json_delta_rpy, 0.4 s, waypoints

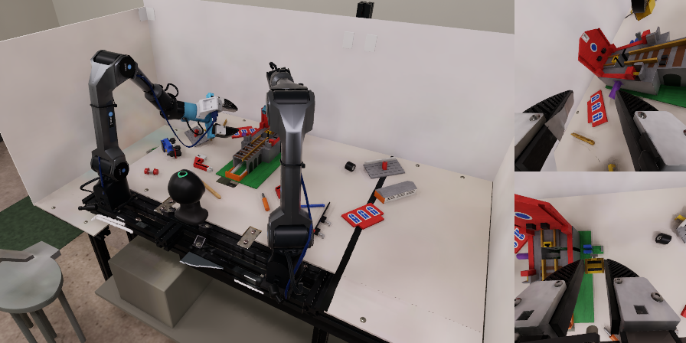R 427 -87 259, 42 2 -91, -2 -100 -3, 33. L 440 142 249, 74 -57 -36, -64 -42 -64, 69. Camera -543 -509 840, 71 40 -57, 49 -87 0

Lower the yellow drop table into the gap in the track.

{"right": {"position": {"x": 21.0, "y": 65.1, "z": -1.3}, "rotation": {"roll": -1.3, "pitch": -2.5, "yaw": 1.2}, "grip": 0.00}, "left": {"position": {"x": -0.1, "y": -0.3, "z": 0.0}, "rotation": {"roll": 0.0, "pitch": 0.0, "yaw": -0.1}, "grip": 0.74}}
